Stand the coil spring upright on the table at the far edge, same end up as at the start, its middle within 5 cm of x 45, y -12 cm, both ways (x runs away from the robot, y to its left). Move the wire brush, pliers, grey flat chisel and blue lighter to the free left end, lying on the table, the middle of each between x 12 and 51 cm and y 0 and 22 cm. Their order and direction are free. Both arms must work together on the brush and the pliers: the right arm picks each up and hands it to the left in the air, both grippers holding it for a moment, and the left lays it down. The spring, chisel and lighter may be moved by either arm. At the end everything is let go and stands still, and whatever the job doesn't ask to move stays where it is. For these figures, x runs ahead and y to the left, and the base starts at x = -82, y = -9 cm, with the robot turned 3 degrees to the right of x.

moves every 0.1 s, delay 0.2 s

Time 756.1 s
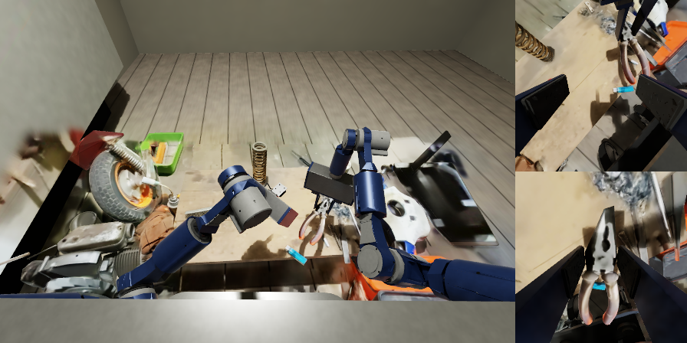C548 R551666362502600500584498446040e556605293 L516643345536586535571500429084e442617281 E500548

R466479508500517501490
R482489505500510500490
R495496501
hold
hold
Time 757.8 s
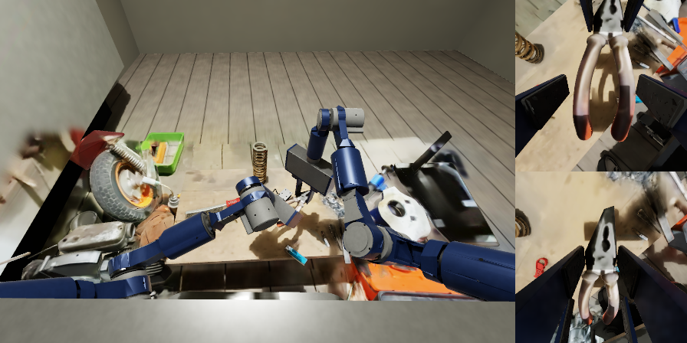C548 R538657365501600500570499429040e548594297 L522658352535587536571500430084e437614288 E500548

L500500500500500500460
L500501500500500500460
L500501500500500500460
L500500500500500500460
hold
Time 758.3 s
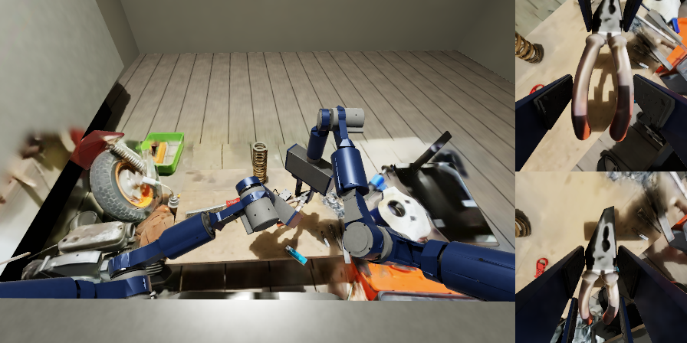C548 R538657365501600500570499429040e548594297 L522658352535587535571499430070e437614288 E500548

hold
hold
hold
R499501500500500500514
R500501500500500500513
R500500501501500500509
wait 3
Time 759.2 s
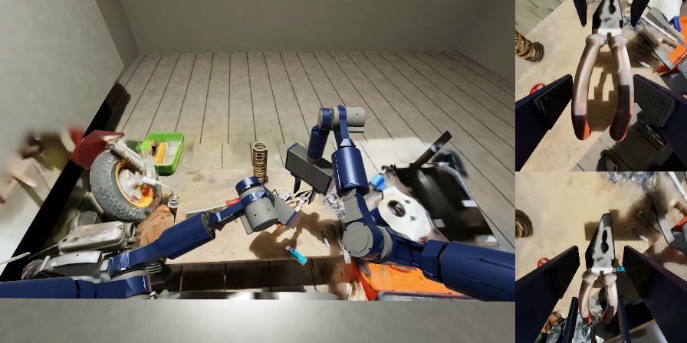C548 R538657366501600501570500429054e548594297 L521659352535587535572500430070e437614288 E500548

R500495500
R500489500
R500486500
R500486500
R500492500
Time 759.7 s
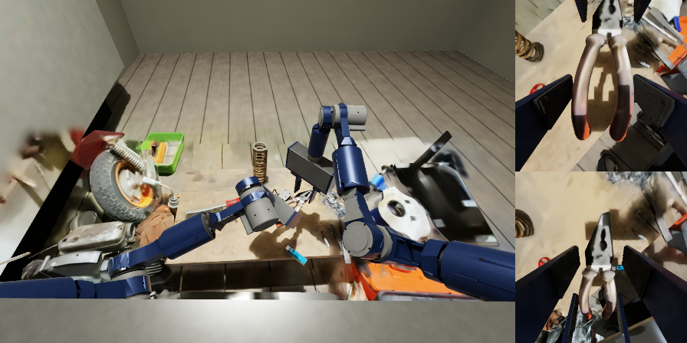C548 R538654365501600500570500429053e548594297 L521659352535587535572500430070e437614288 E500548

R500498500
hold
hold
L493507504e496501502
L474526515497501502490e483504506
L447546529495502504490e467505511
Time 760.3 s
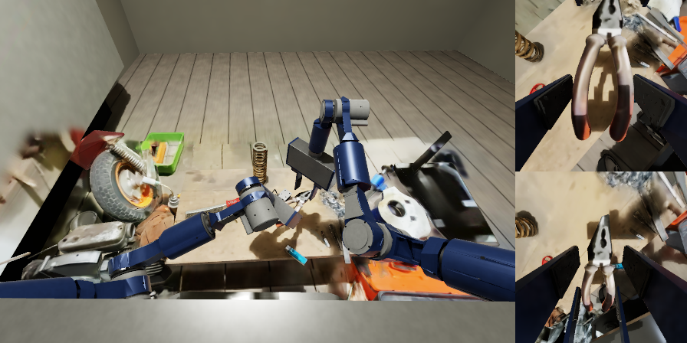C548 R538651365501600500570500429053e547593297 L521659352536587535571499430070e433614289 E500548

L421554543495501503490e452506514
L400552553496498502490e442503514
L387540560499495500490e438498513
L383524562502493498490e438493511
L390509557504492497490e445490508
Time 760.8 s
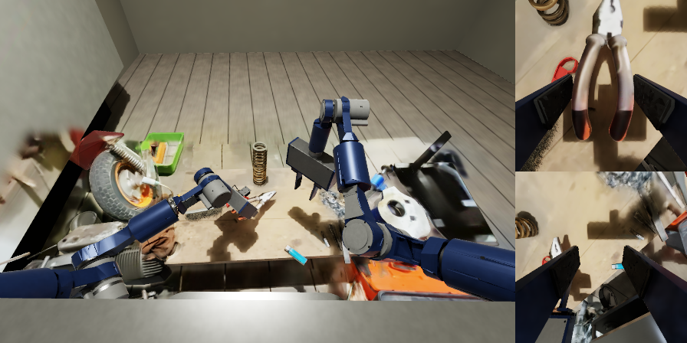C548 R538651366501600501570500429053e547593297 L484682372532590529571497429070e415616294 E500548

L410498546506493498490e457490504
L444495528505495499490e474493502
L477498511e490497501
L496500502
hold
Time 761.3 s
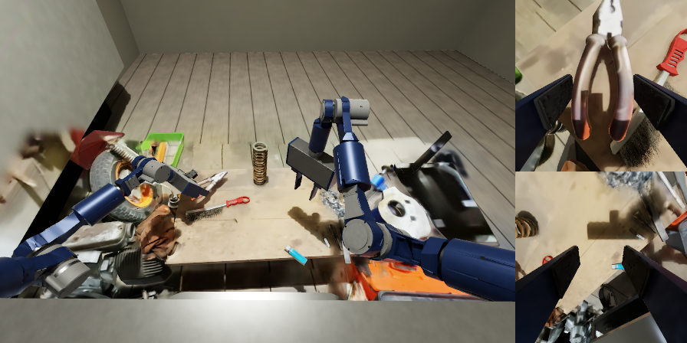C548 R538651366501600501570500429053e547593297 L440685395531587539578500437070e392612297 E500548

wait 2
L500506500
L500511500
L500513500
L500513500
L501513500499500499490
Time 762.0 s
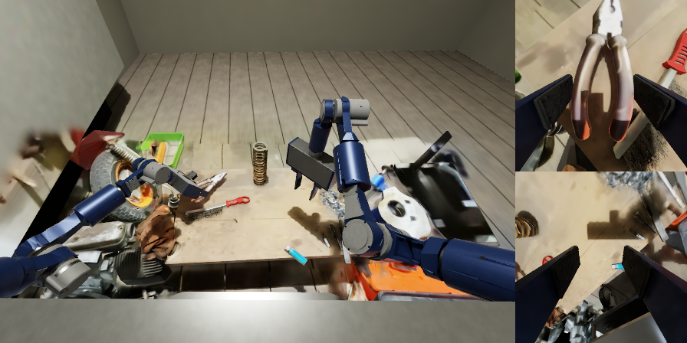C548 R538651366501600501570500429053e547593297 L440688395531587539578500437070e393612297 E500548

L501512500
L500510500
L500509500
L501505500500500500514
L501501500500500500512
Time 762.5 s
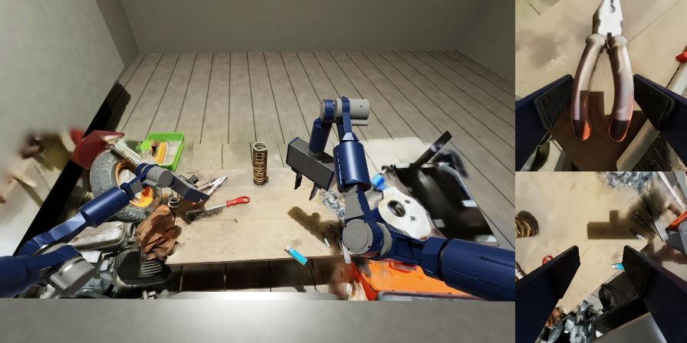C548 R538651366501600501570500429053e547593297 L440694395532587538578499437070e395612297 E500548

L500500500500500500507
hold
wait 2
L500490500
L500478500
L494473493
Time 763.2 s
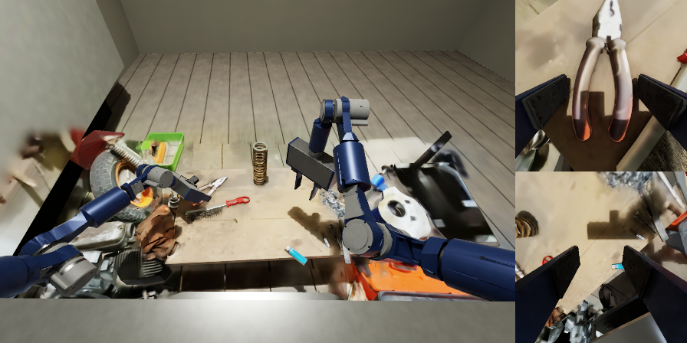C548 R538651366501600501570500429053e547593297 L441692395532586538578499437083e393612297 E500548

L488473486
L484474479
L482475476
L481476475
L481475475
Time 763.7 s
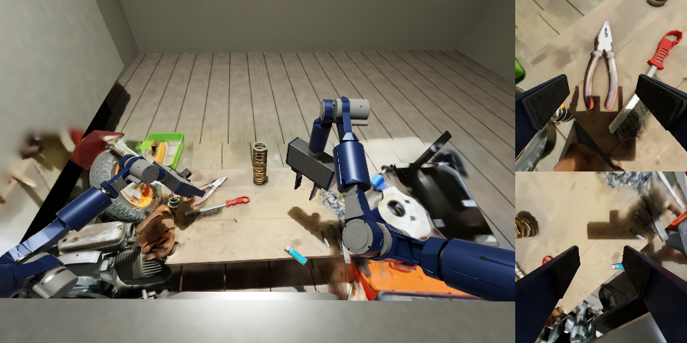C548 R538651366501600501570500429053e547593297 L435676388532586539578499437083e384614292 E500548

L483478478
L485482482
L492491490
L498499497
hold
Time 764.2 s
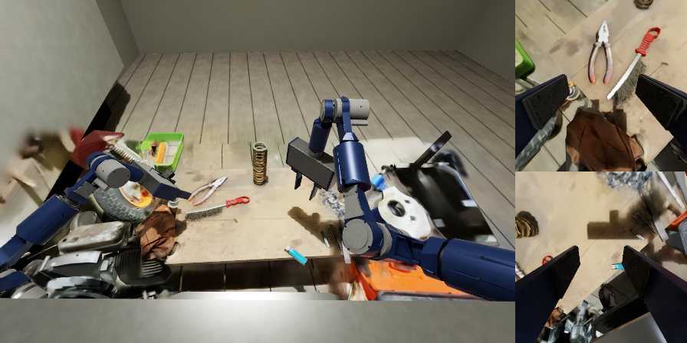C548 R538651366501600501570500429053e548593297 L427665379532586539578500437083e374615285 E500548

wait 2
R507506504501500499500e504504501
R526521511505500498500e516520497
R551539518510499496500e531541490
R572552518513497493500e546556480
R582555512516492490500e557562467
